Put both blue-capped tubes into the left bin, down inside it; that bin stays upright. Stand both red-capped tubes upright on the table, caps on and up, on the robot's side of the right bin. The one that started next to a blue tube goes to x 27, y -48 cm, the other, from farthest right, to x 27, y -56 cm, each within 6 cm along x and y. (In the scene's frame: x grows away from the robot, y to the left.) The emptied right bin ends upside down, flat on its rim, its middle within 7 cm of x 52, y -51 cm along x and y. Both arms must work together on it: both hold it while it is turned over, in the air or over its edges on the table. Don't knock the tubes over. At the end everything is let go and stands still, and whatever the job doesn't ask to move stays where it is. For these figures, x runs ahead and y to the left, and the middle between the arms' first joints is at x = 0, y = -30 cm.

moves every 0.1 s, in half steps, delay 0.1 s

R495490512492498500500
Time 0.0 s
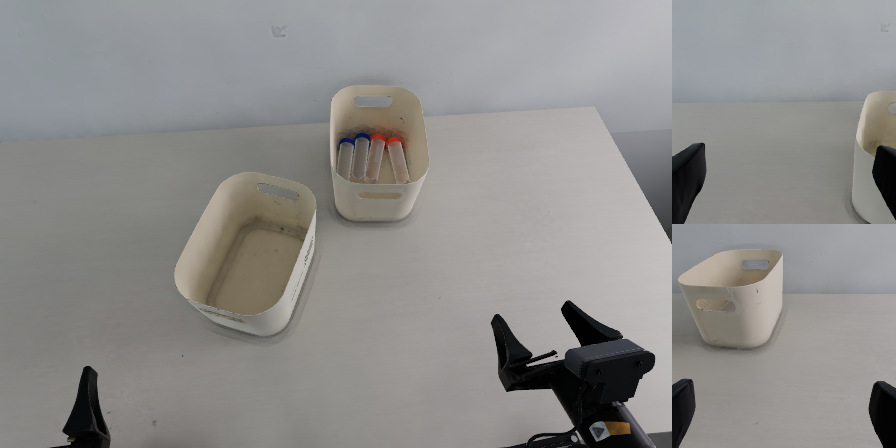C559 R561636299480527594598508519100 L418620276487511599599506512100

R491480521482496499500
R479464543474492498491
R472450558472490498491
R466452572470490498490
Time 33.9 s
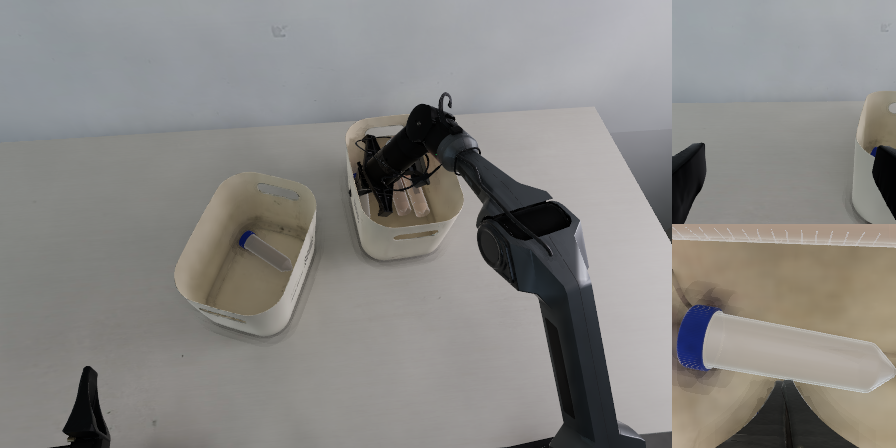C559 R506674375451587506515515402000 L418620276487512599599506512100

R518516499501494488500
R520516497501496488500
R522514499501496488500
R522510499499498490500
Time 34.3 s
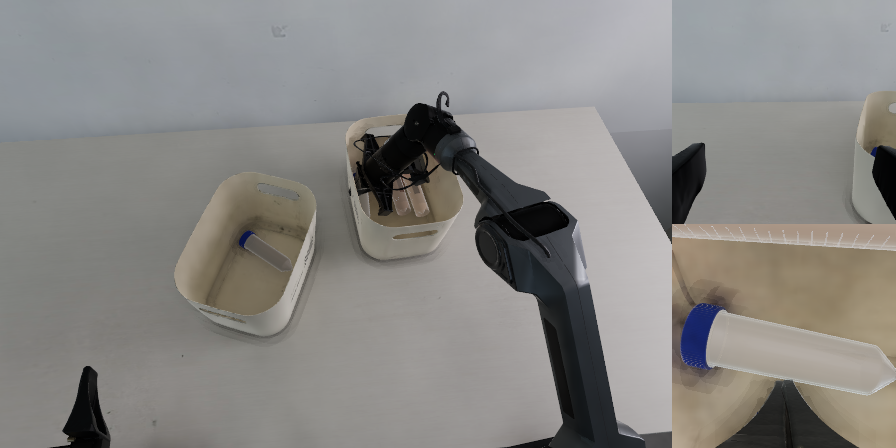C559 R506674375452588506517516403000 L418620276487512599599506512100

R522506497499498490500
R520500497498498492500
R516494497498498494500
R516476497500494492514
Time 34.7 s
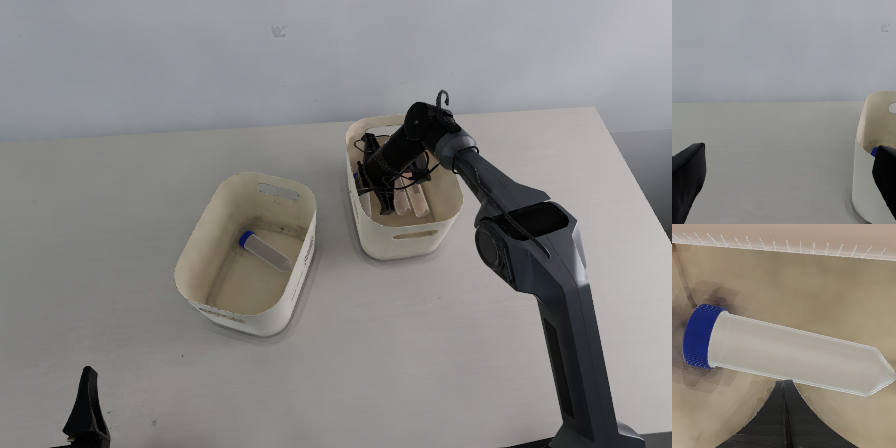C559 R507673375454589506519516403000 L418620276487512599599506512100

R514456495504490492506
R514454493513480489505
R515460491521470485500
R513464489525462483505
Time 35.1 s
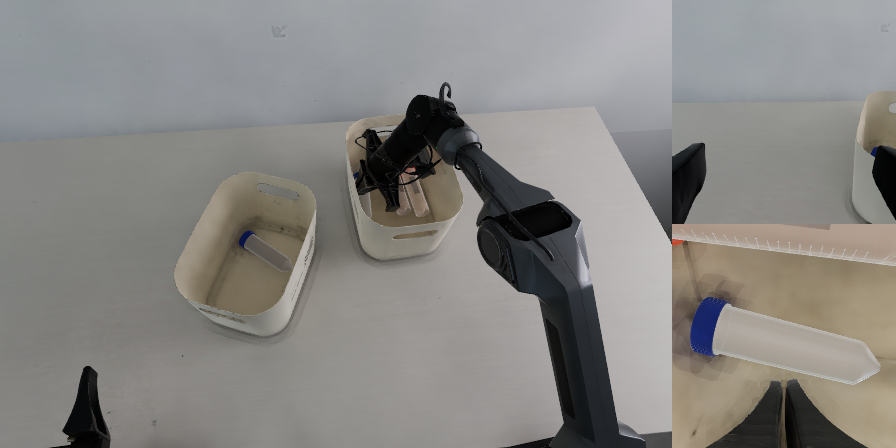C559 R509669375457590506527519406006 L418620276487512599599506512100

R513474487525458483500
R513478485525456483507
R511478487527456484505
R511476491529456484507
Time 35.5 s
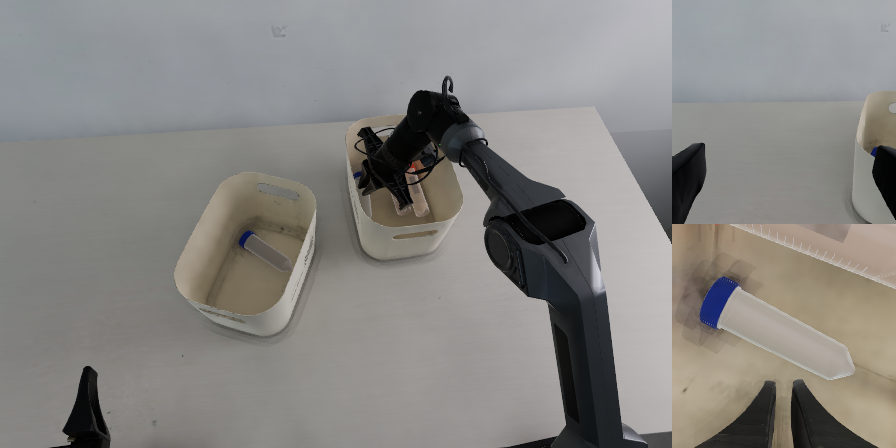C559 R511666371462592506549526417014 L418620276487512599599506512100

R510474493529458484505
R510474495529456486506
R510476495529456488500
R510476497527454492506
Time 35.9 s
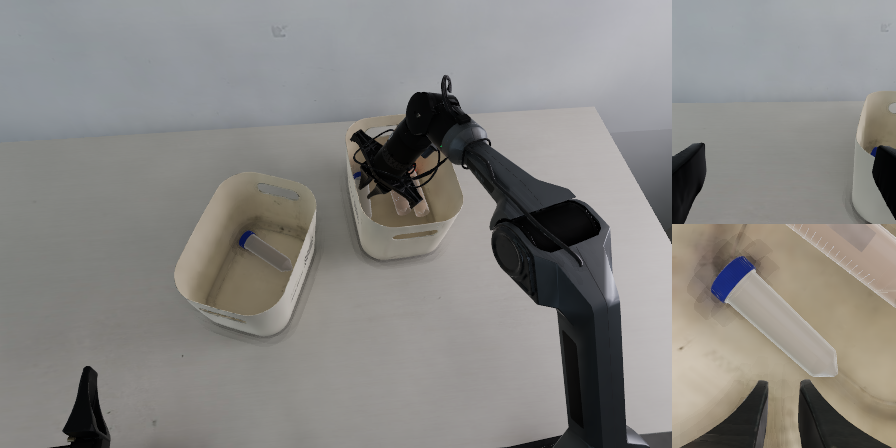C559 R512663369466593510568532434021 L418620276487512599599506512100

R510478497524452495500
R512478497522452497505
R514478499522452499500
R514476501520454501505
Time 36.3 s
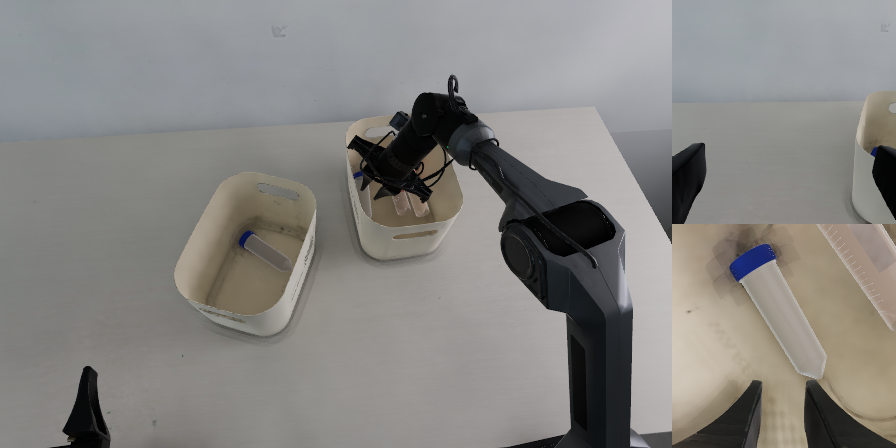C559 R514662368465593510583536458027 L418620276487512599599506512100

R512476499520454503500
R510476497518452503505
R510476493518452503500
R511478491516452501500
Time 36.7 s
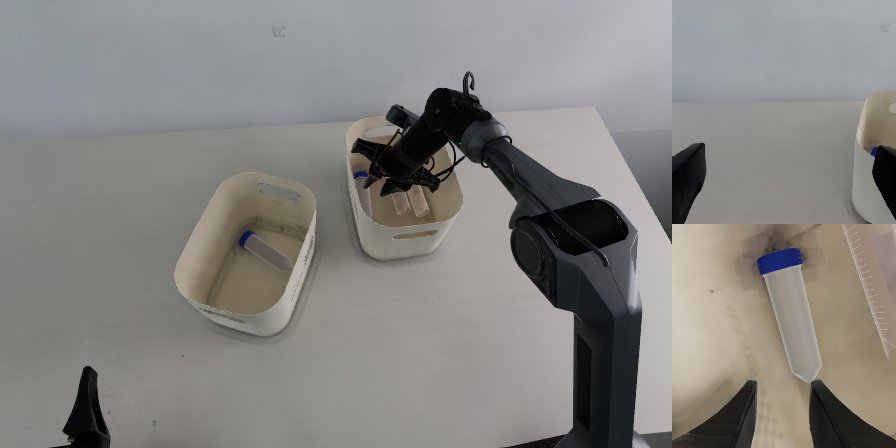C559 R515660369460591510590541484032 L418620276487512599599506512100

R511476491518452501500
R508480492512466501500
R506480496508480502500
R504482498504492502500
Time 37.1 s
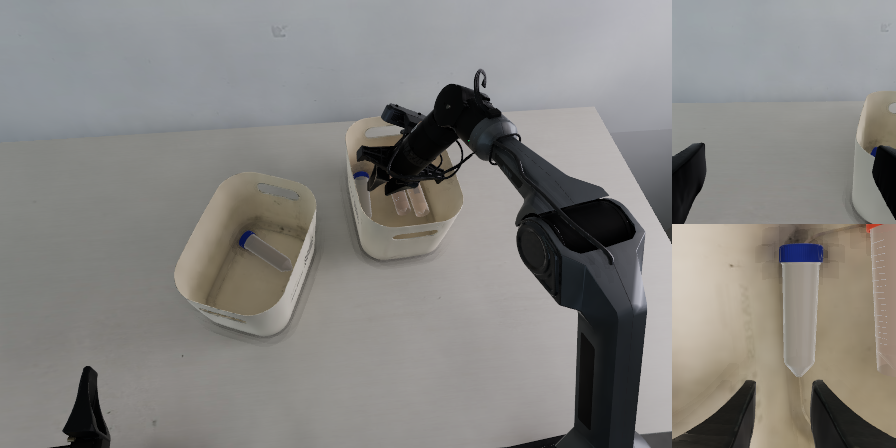C559 R517659367457590506590543504033 L418620276487512599599506512100

R502484500
R500484502
R502484502
R500486502
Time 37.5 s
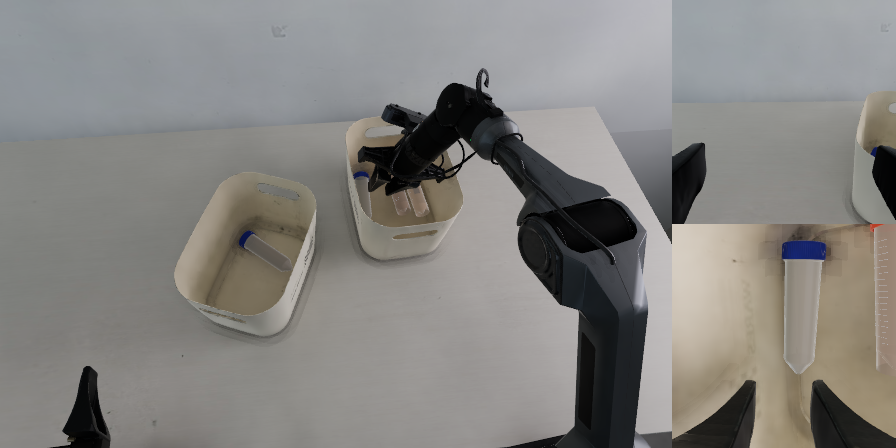C559 R517658367457590506590543505033 L418620276487512599599506512100

R500488502
R500494502
hold
hold
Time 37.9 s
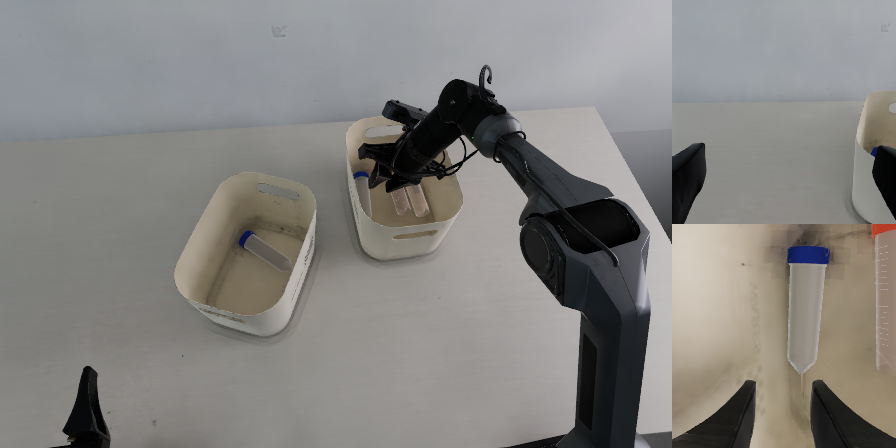C559 R517657368456590507590543506033 L418620276487512599599506512100

hold
R498502500496508500500
R496504502494518498500
R494508504488532497492
R490512505484540497492
R488514507482546495488
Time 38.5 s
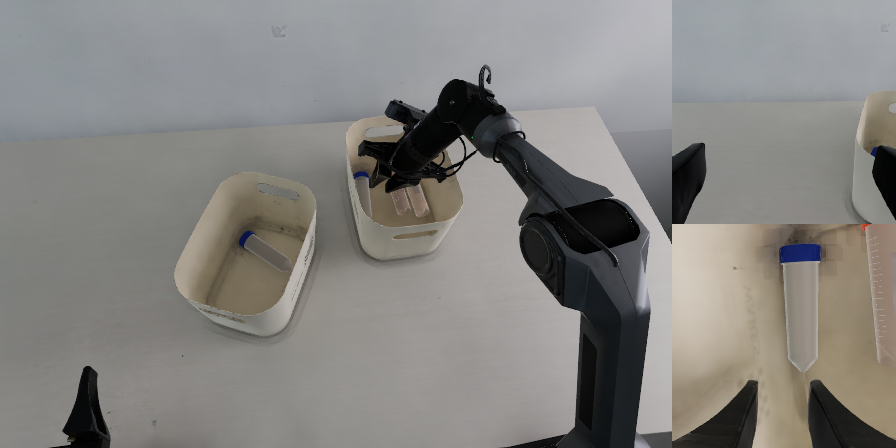C559 R517657368457590507590543492026 L418620276487512599599506512100

R485518509482548495492
R487524509480548495490
R487528509480548495493
R487530509480548497494
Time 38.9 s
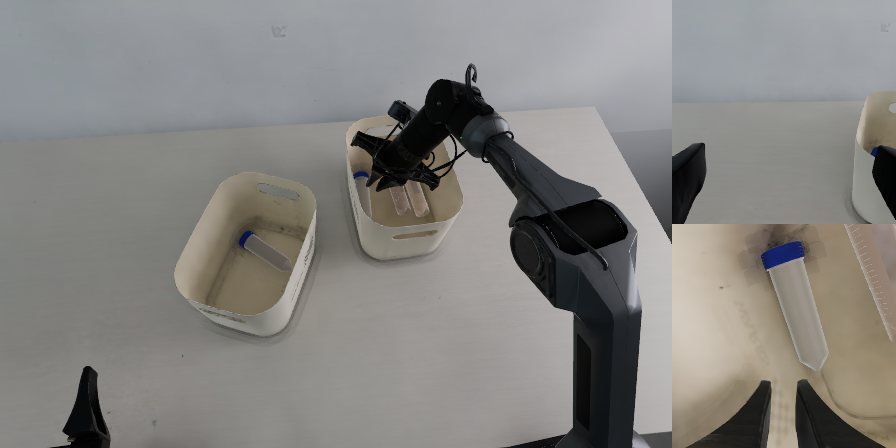C559 R514657369461592508585539465013 L418620276487512599599506512100

R489532509480548499500
R490532507480548501500
R489532509480548503500
R487532509480548505500
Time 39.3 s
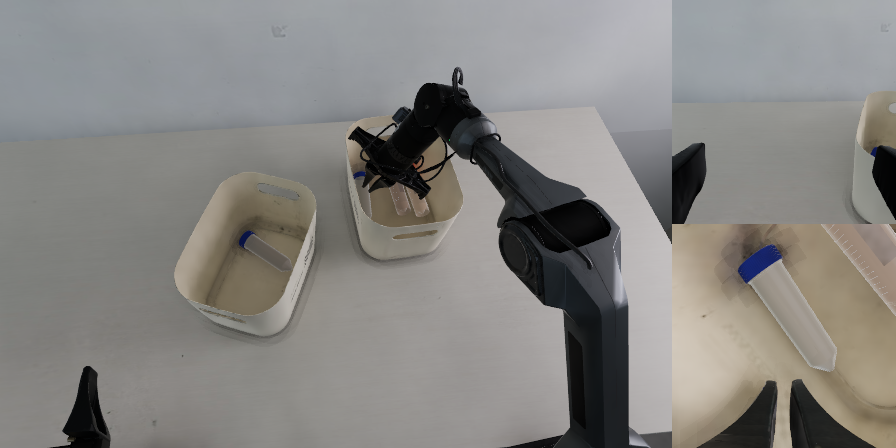C559 R512660369462592508572535440010 L418620276487512599599506512100

R485532511480548505500
R485532513478546507490
R481530513477544511490
R479530511475542515500
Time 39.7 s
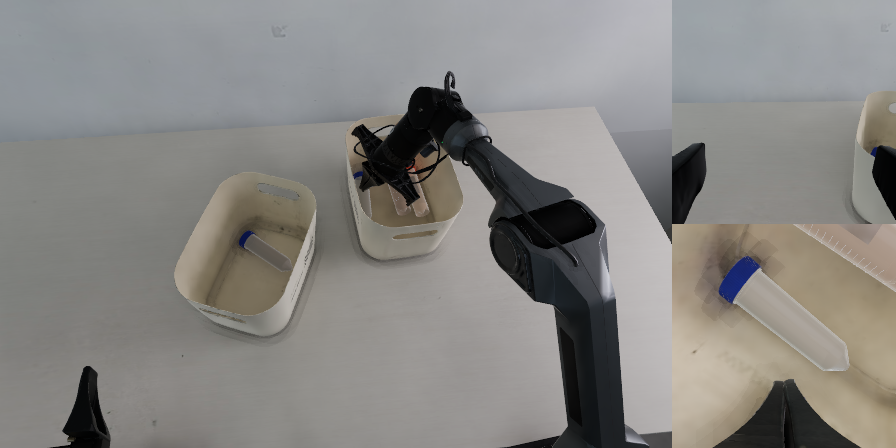C559 R510664372461592508553529421000 L418620276487512599599506512100

R479530509473540518500
R479530511471542520500
R483530511469542520500
R484544507473534516500
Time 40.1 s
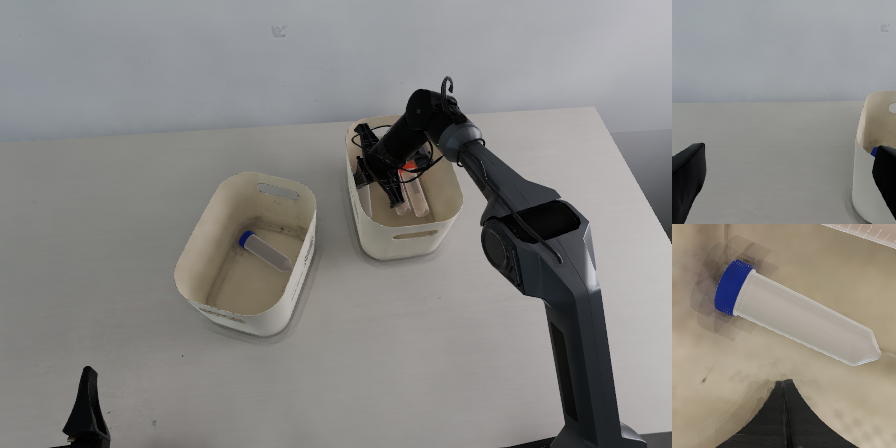C559 R506666374453588506532523408000 L418620276487512599599506512100

R484556503479526513500
R488558501488514505500
R490556499492508502500
R494544498496506500500
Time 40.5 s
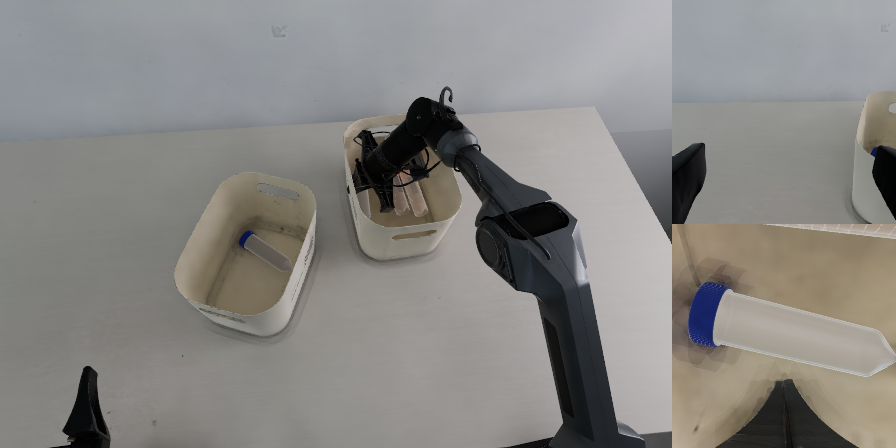C559 R505673375450586504522517404000 L418620276487512599599506512100

R494532496
R496522496
R498522496498502496500
R508522496499502488500
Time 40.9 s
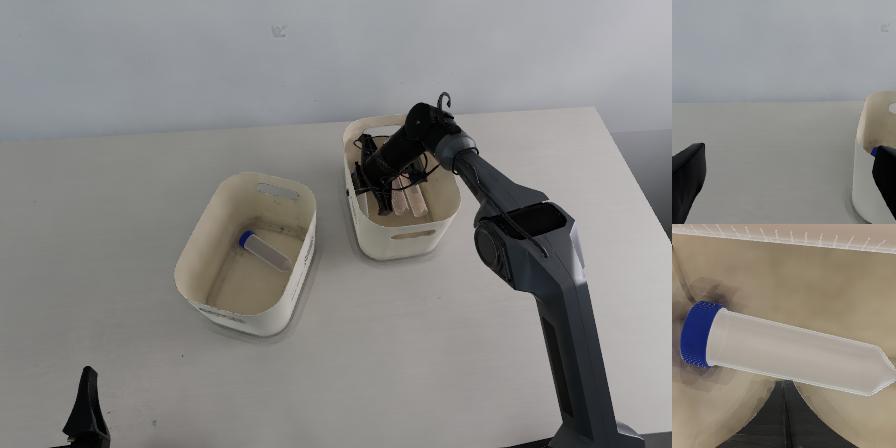C559 R505674375449586504520517403000 L418620276487512599599506512100

R514522495501504482500
R524522497502504474500
R532522498504504468500
R538522498504506466500
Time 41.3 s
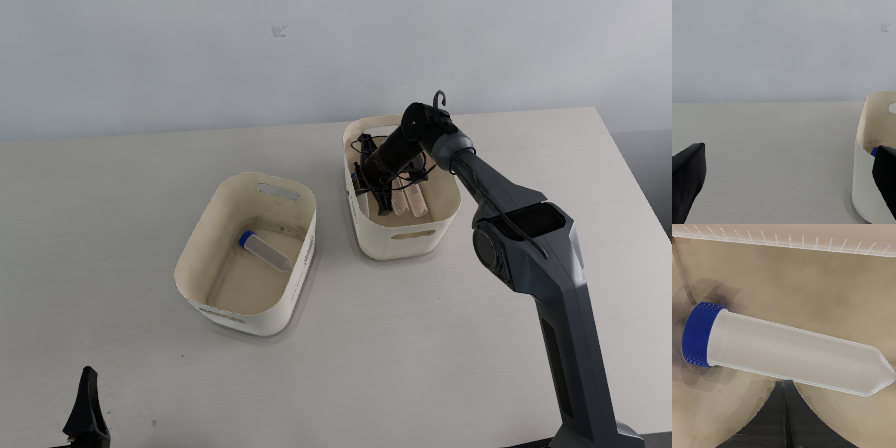C559 R506674375457590507521517404000 L418620276487512599599506512100

R540522498504506466500
R538522496502506468500
R536522494502506470500
R526520494499504476500
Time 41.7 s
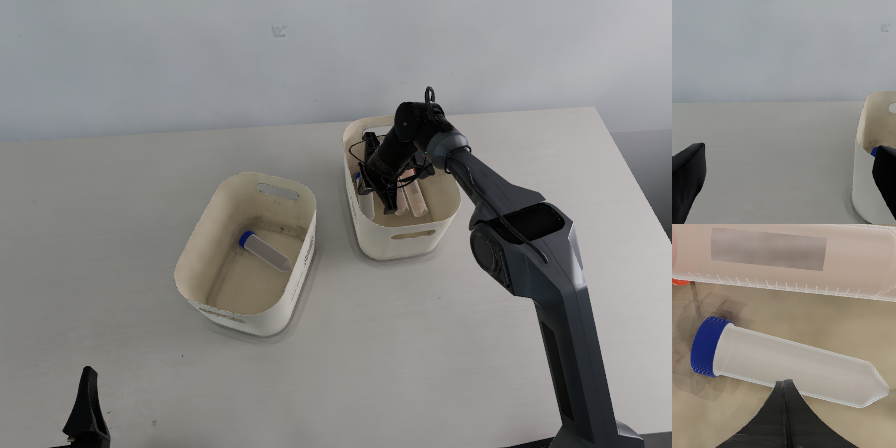C559 R512674376471595511521518404000 L418620276487512599599506512100

R518516493499502482500
R510504493499502490500
R506496492498502494500
R504472492505492488514
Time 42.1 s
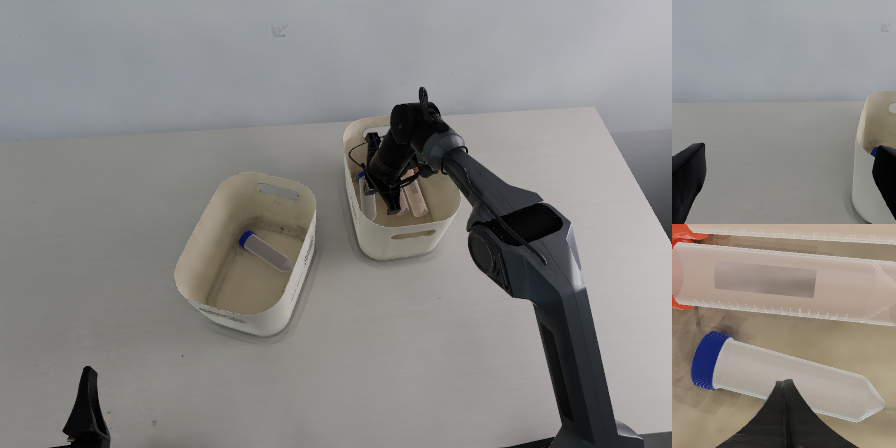C559 R514674376476596512521517404000 L418620276487512599599506512100

R504450492513484481506
R505452490513470483505
R503464490513460487500
R503482486511452491505
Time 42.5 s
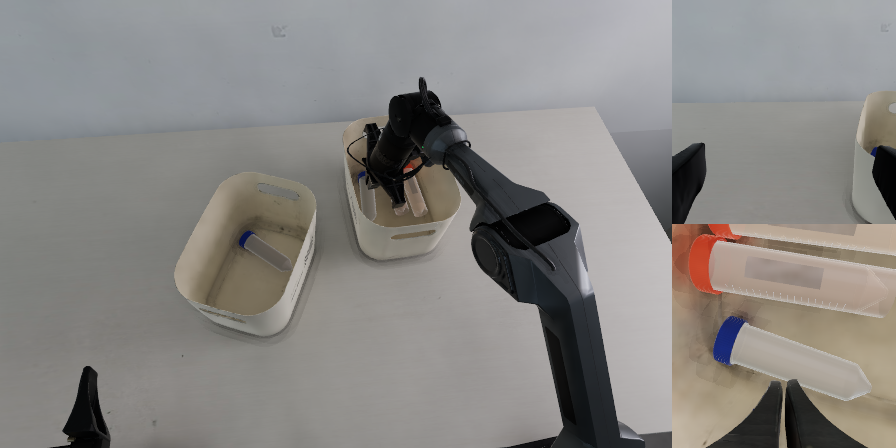C559 R514666376480597516534522409006 L418620276487512599599506512100

R505492486510450493500
R507496486512450493505
R505494490514452497500
R502496498512468499500
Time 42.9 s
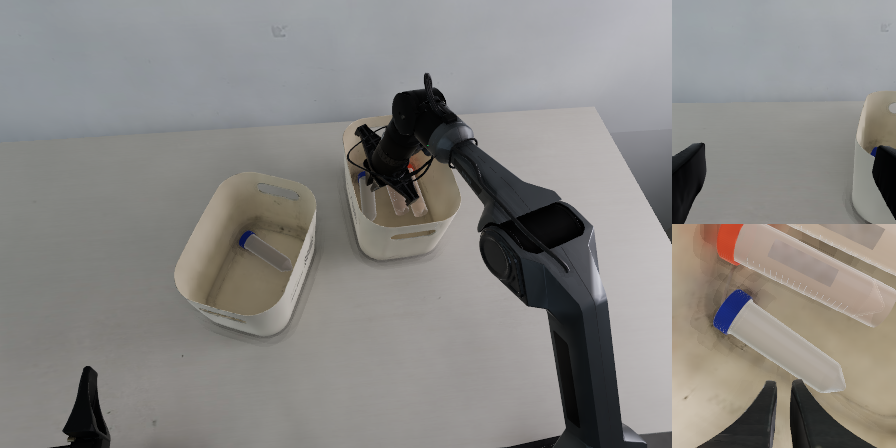C559 R515664373479597515559525423012 L418620276487512599599506512100

R502500502508484500500
R502504502
R502506502
R500506502
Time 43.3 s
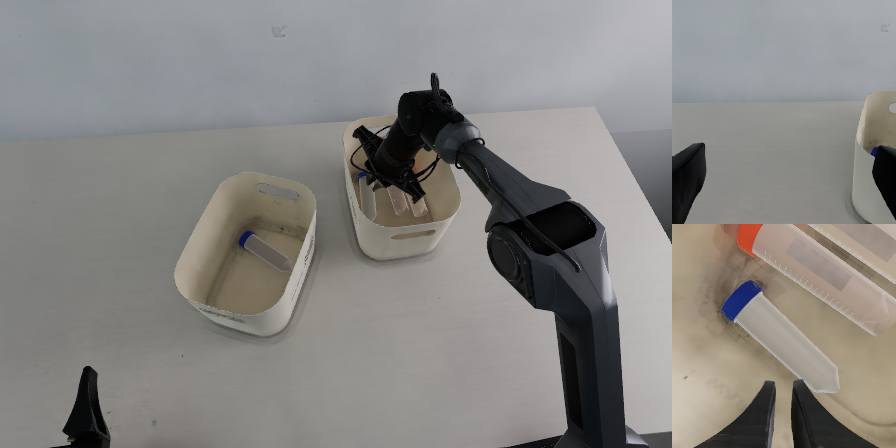C559 R515663372477596516564527429012 L418620276487512599599506512100

R500506502
R500504502
hold
hold
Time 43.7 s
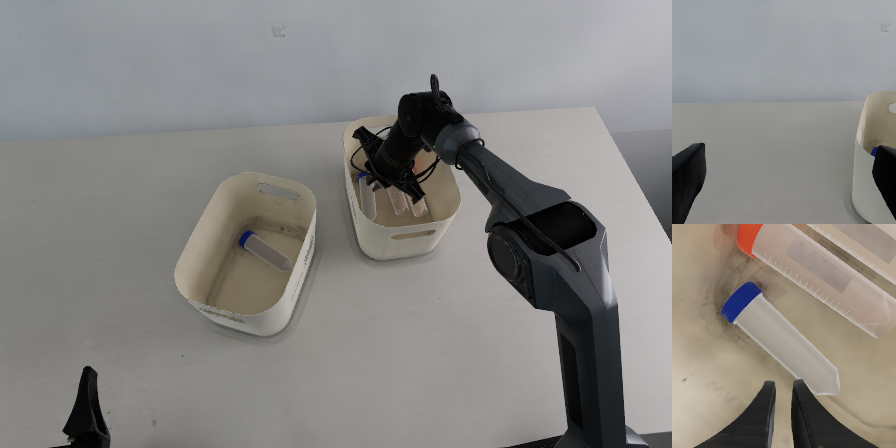C559 R515663373477596517564528429012 L418620276487512599599506512100

hold
R500502498502492500505
R500504496504484500505
R498506494506470500510
R498504494510460503508
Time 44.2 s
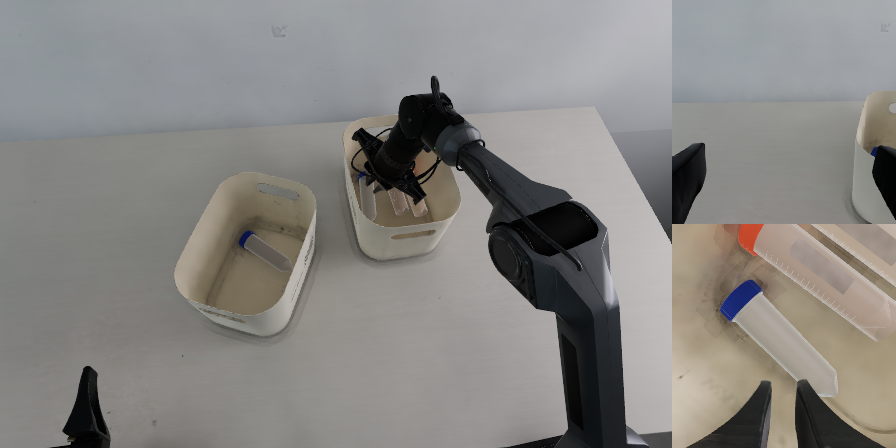C559 R515664372476596516569529434019 L418620276487512599599506512100

R498504494512454505511
R498504494512452505508
R496504494512452505509
R496506494512452507506
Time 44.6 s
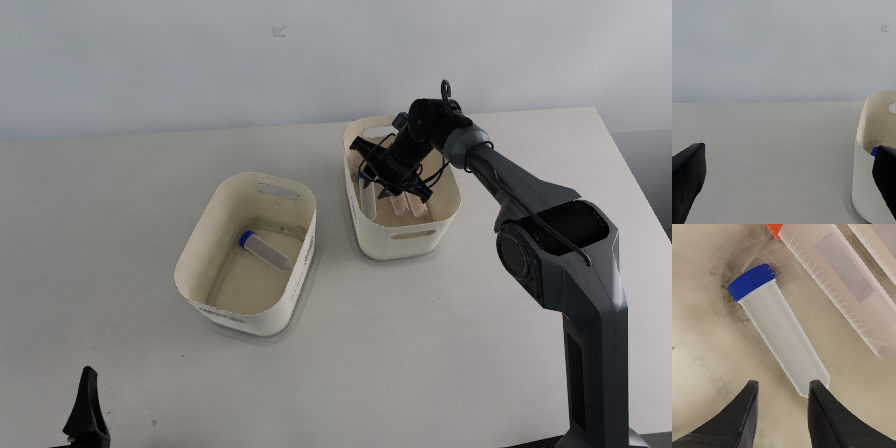C559 R515665371469594514583534455032 L418620276487512599599506512100

R494508494511452509500
R496508494509454509500
R496510492509454509500
R497514490508452508500
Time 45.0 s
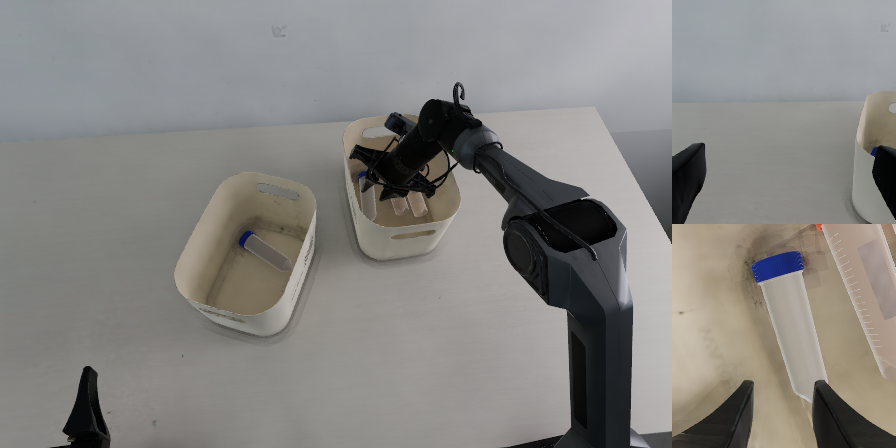C559 R515665371461591512589541480035 L418620276487512599599506512100

R495526486506450508500
R495534484502450508500
R495542490500464508500
R494542498500476506500
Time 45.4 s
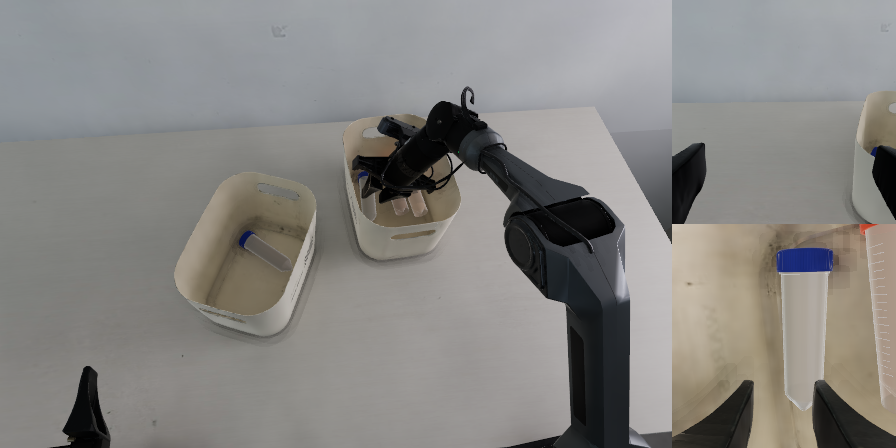C559 R514670369454589505589545504035 L418620276487512599599506512100

R494540504498486504500
R496528504498492504500
R496524504
R498520506
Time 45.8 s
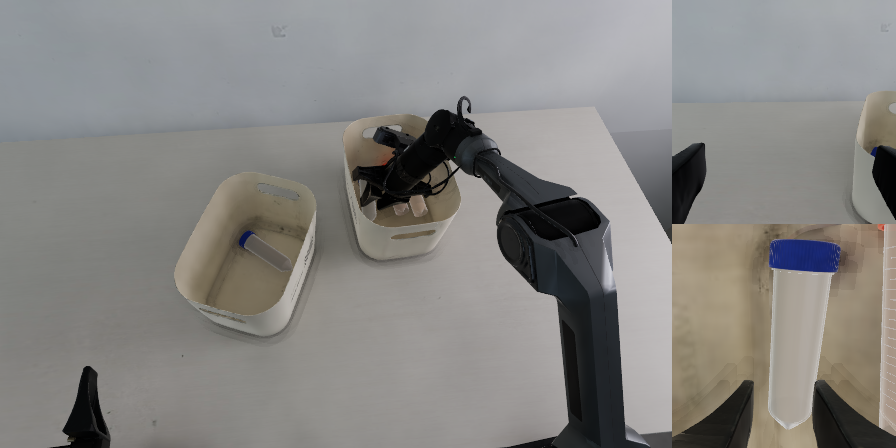C559 R514675370453588502588547509035 L418620276487512599599506512100

R498520508
R498520508
R498520508
R498520508
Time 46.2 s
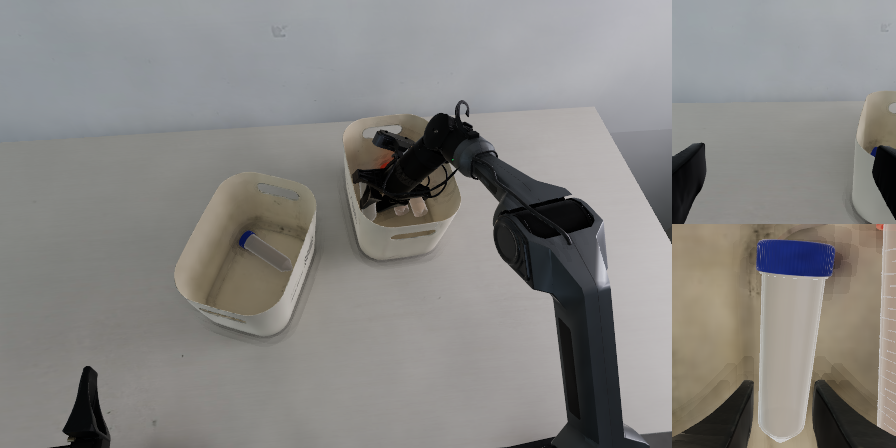C559 R514678370453588501588547509035 L418620276487512599599506512100

R498516506
R498510506
R498504504
R498504504500500500489
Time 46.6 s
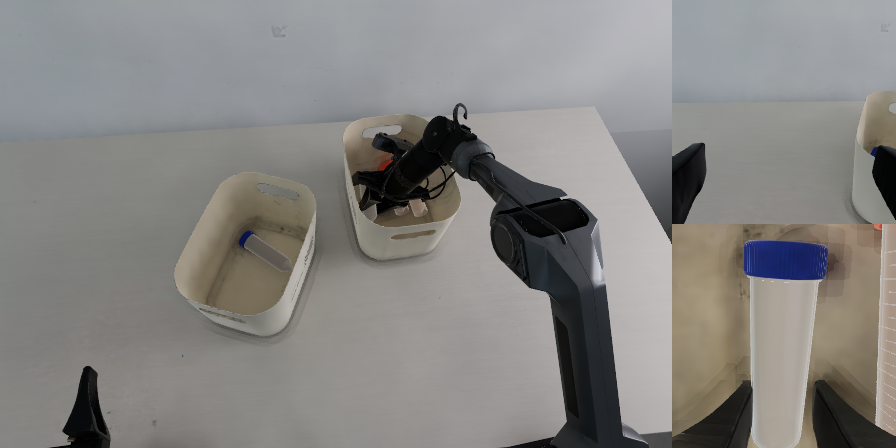C559 R514680371453588501588547509035 L418620276487512599599506512100

R498504504500500502489
R496504504500500502470
R498504502500500500473
R498504502500500500474
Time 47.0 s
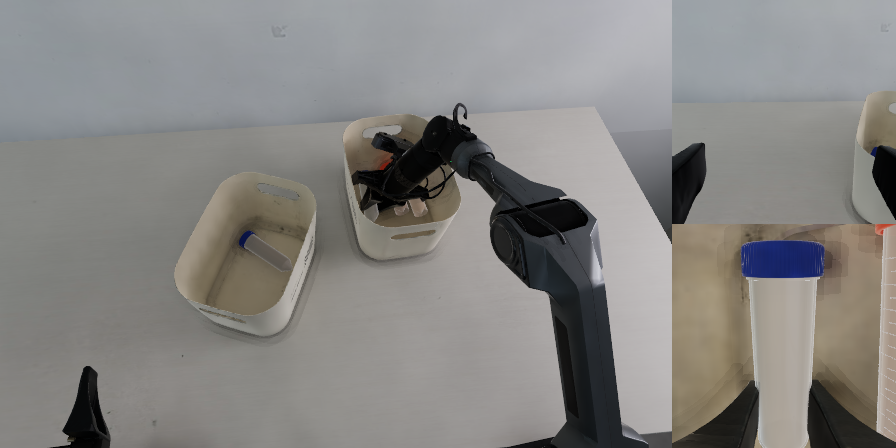C559 R514680371452588501588548509028 L418620276487512599599506512100

R500504500500500500474
R500504500
R500504498
R500504498
hold
hold
R500504498
R500504498
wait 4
R500478498
R500454498
R500414496502502500490
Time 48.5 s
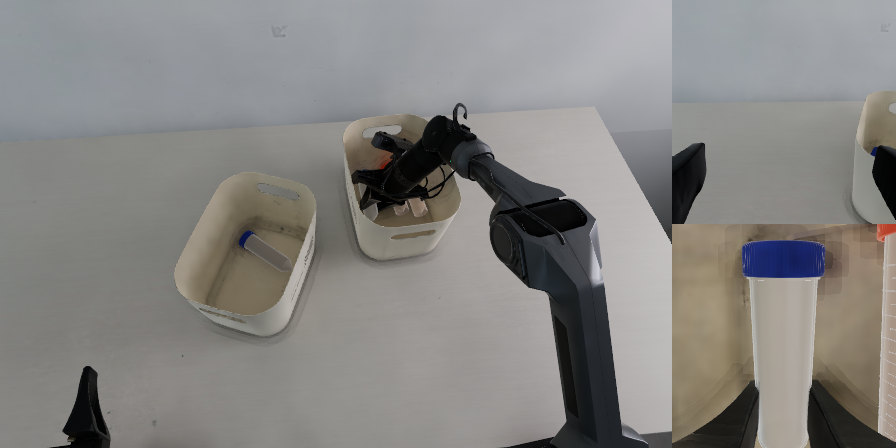C559 R514679371452588502587548508028 L418620276487512599599506512100

R500374498506504500490
R498344496514508501490
R496334494518510499490
R495340482522506495490
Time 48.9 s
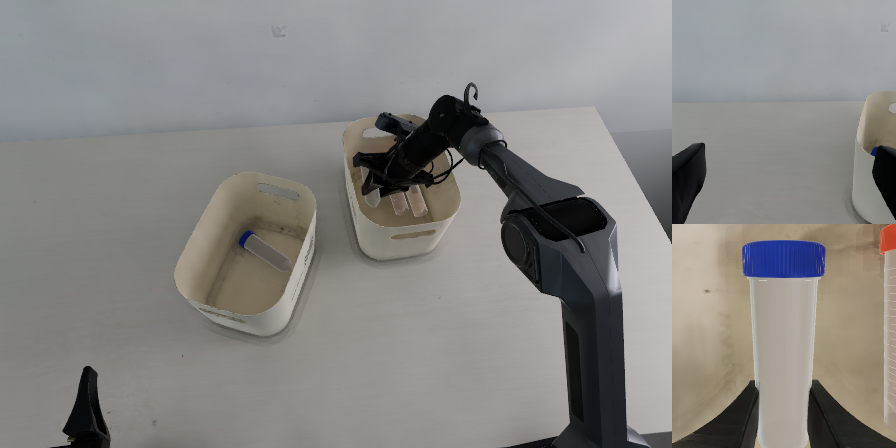C559 R514661372452587509588548507028 L418620276487512598599506512100

R496352470522500493490
R492358459527496490490
R493360457529494488490
R496400470521496491490
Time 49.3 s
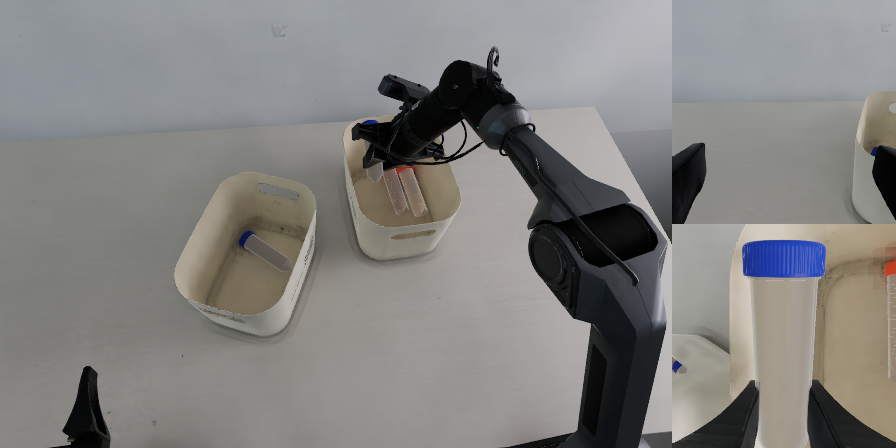C559 R512639368456587520590542514028 L418620276487512599599506512100

R501440482510498495490
R503474490
R506484492
R504484494
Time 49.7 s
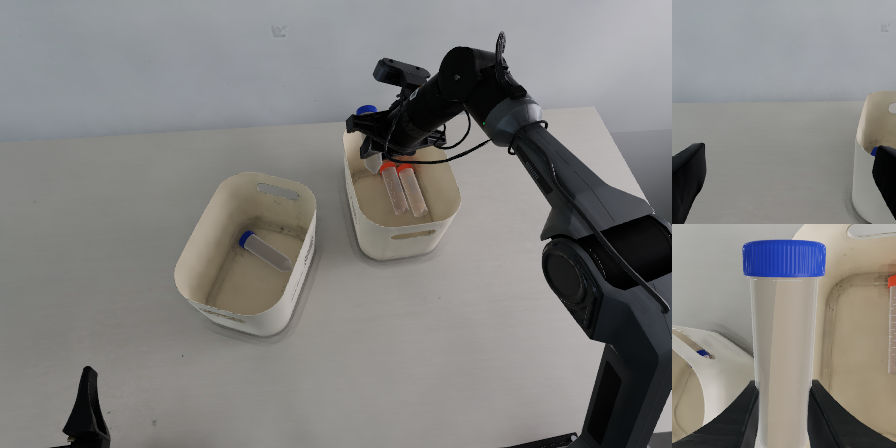C559 R511634366457587524590540517028 L418620276487512599599506512100

R504484494
R502482496
R502484498
R500486500
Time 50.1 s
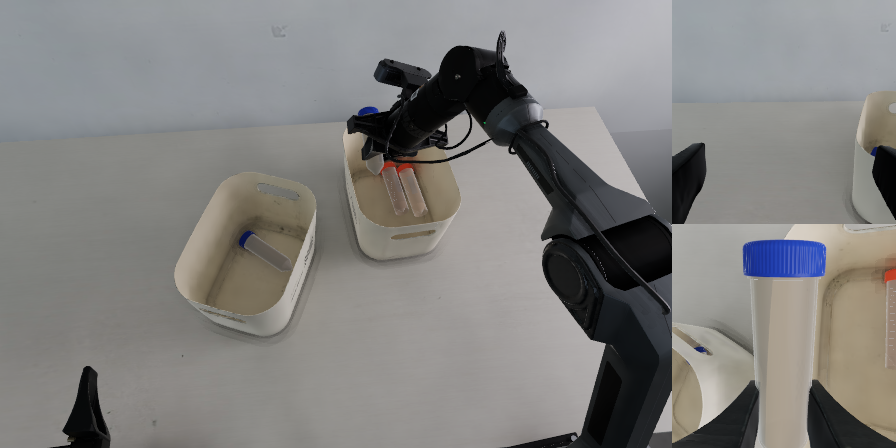C559 R512633366458588523590539517028 L418620276487512598599506512100

R500492500
hold
hold
hold
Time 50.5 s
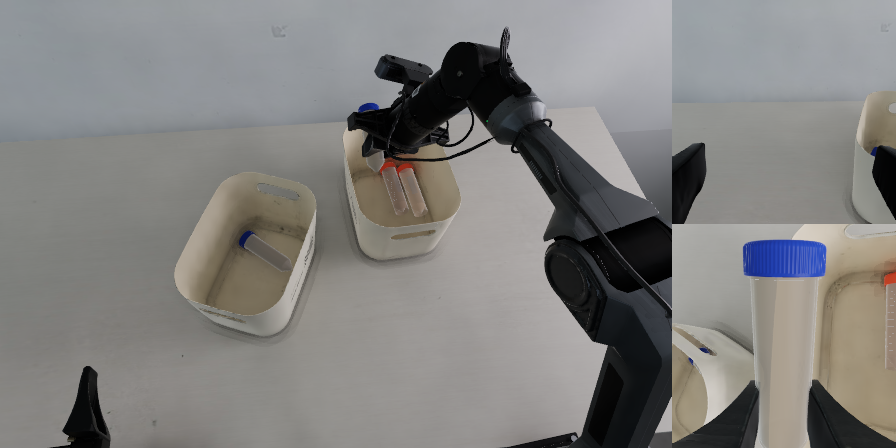C559 R512632366457587524590539517028 L418620276487512598599506512100

hold
R486502493500496500490
R473502484502492498490
R452504471502486496490
R436506460502480494490
R429510456502478494490
R429510456502478494490
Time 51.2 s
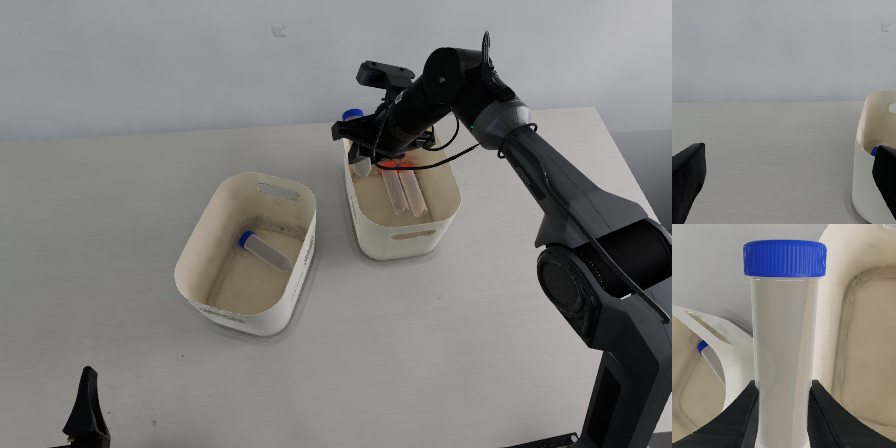C559 R503632360457588521589537526028 L418620276487512598599506512100

R431510454504478494490
R431510454504478494490
R431512456504478494490
R431512456506478494490
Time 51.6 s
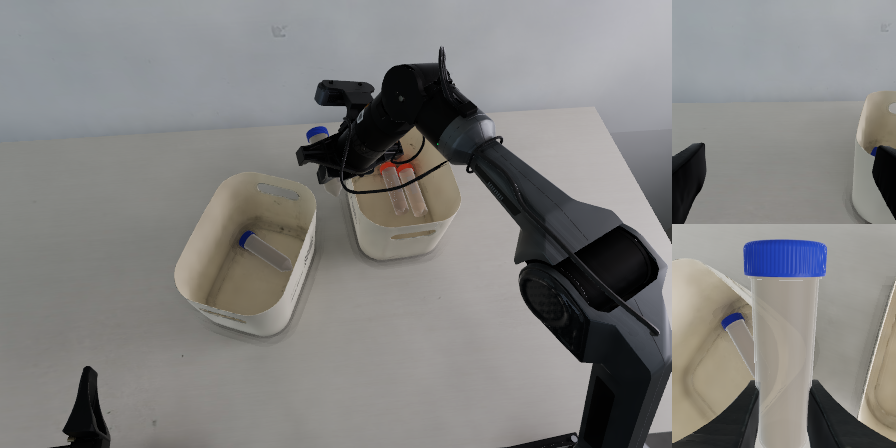C559 R492632352458589517586534538028 L418620276487512598599506512100

R430512458506476494490
R430516458506476494490
R431516456506476494490
R433518454506478494490
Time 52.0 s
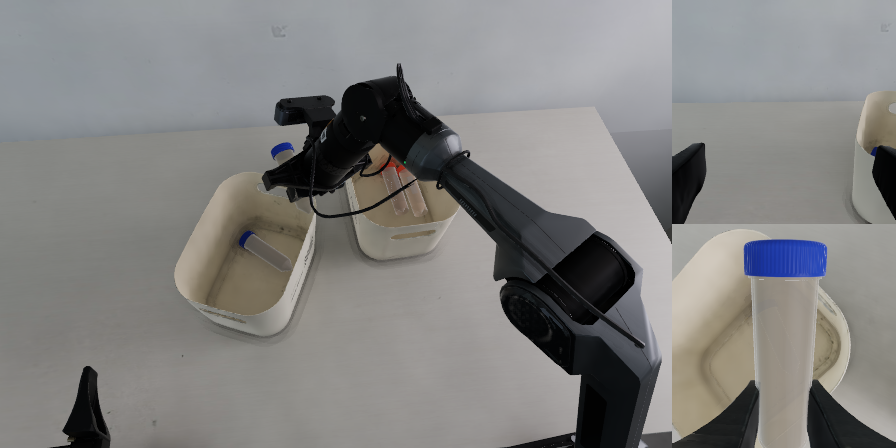C559 R480633344457589515581531549028 L418620276487512598599506512100

R433518454506478496490
R433518452506478496490
R437526454506476494490
R440532458506474494490
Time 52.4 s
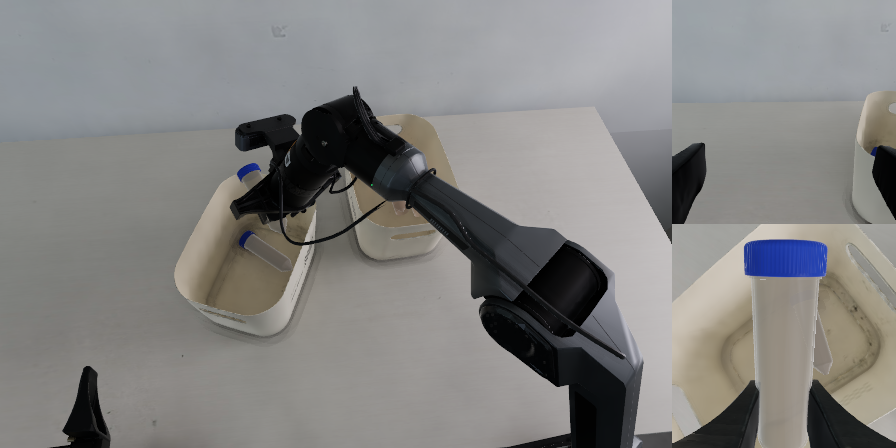C559 R470634336458590512575528560028 L418620276487512598599506512100

R456556467505474490490
R469574476503472486490
R481588487501474484490
R487596491499476484490
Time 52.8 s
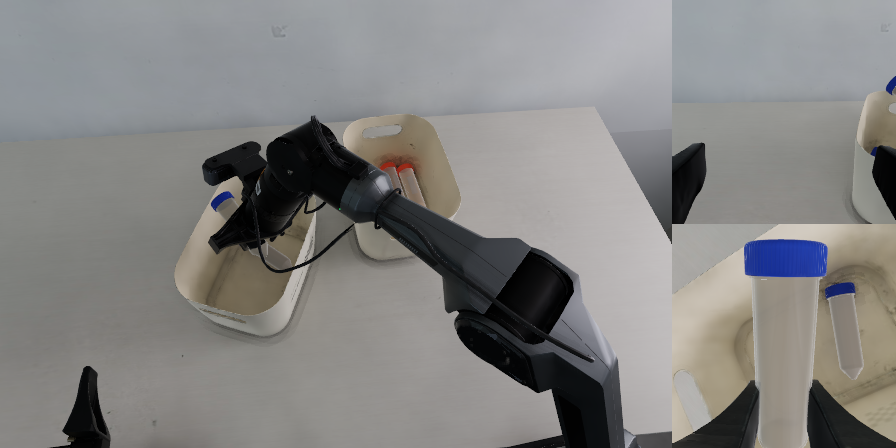C559 R464643330462592507567523571028 L418620276487512598599506512100

R490596495497480484490
R490594495497482486490
R492592498497484486490
R494592500495486488490
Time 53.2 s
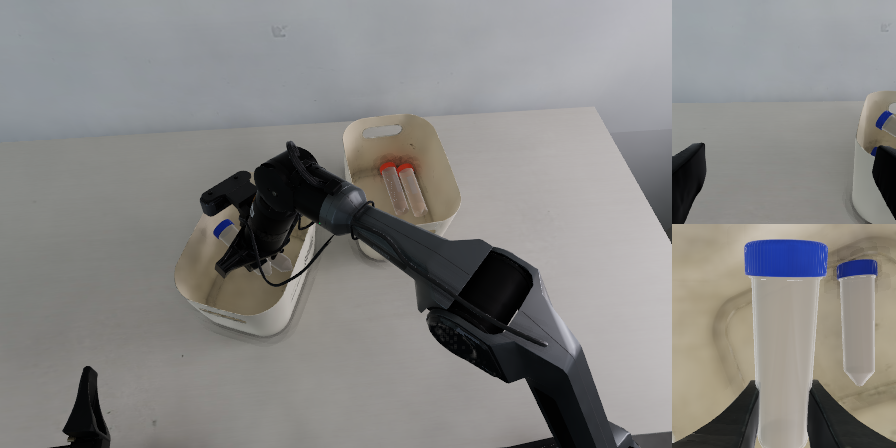C559 R464657328470595500562519576028 L418620276487512598599506512100

R496586502495490490490
R496578500496492492490
R498566500496494494490
R496542502
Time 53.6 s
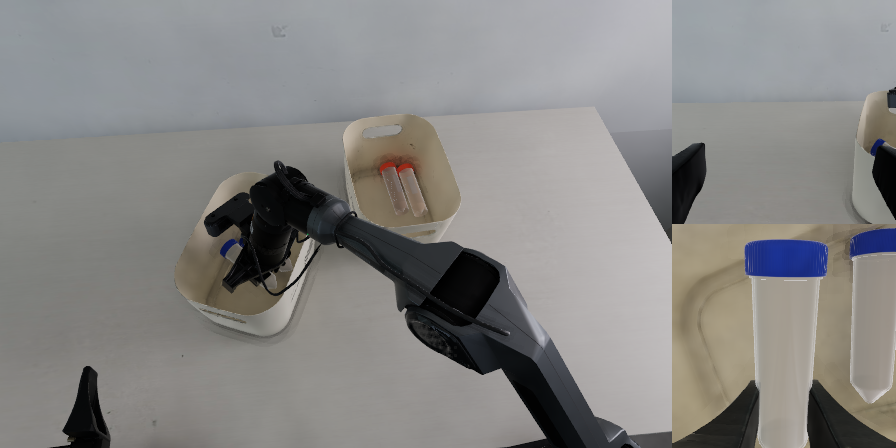C559 R464669328476597496560518578028 L418620276487512598599506512100

R496536502
R494534504500498498490
R494534504
R496536500
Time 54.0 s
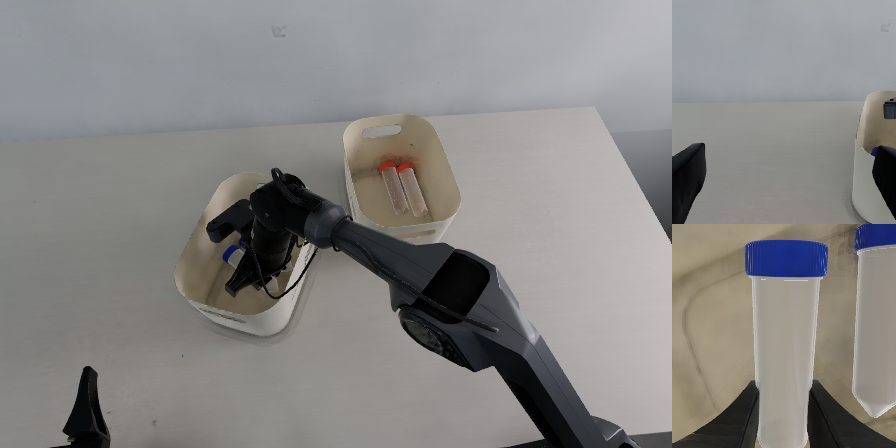C559 R464673328477597495560518578028 L418620276487512598599506512100

R498534500498498498490
R498530502
R498532500
R496528500498498498490
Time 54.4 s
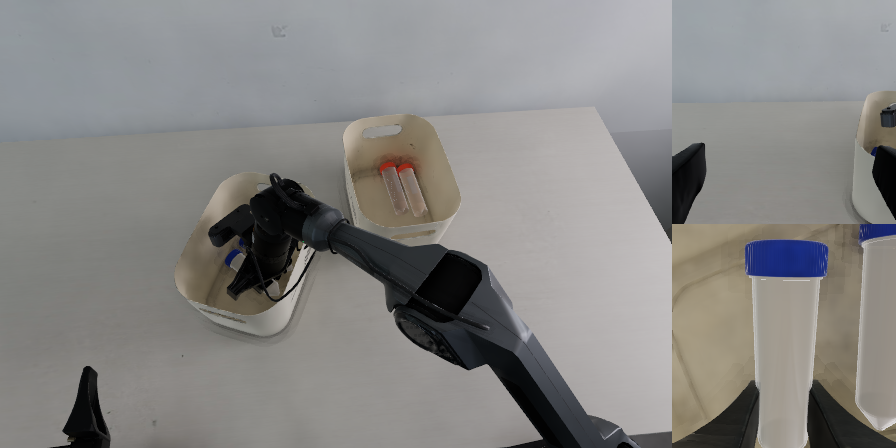C559 R464676328478597494560518578028 L418620276487512598599506512100

R496522500500498498504
R498520500
R498514498500498500518
R498514498500498500518
